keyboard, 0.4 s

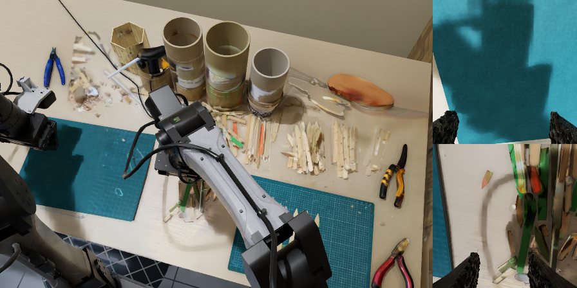R -79 728 260, -16 99 5, 98 17 -12, 41. L -389 716 321, 9 100 1, 97 -8 -24, 70. Camera 802, 0 91 40, 100 0 0

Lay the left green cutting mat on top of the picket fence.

R> a33 f18 w11 k1 x1 L> a25 f27 w3 k3 x1
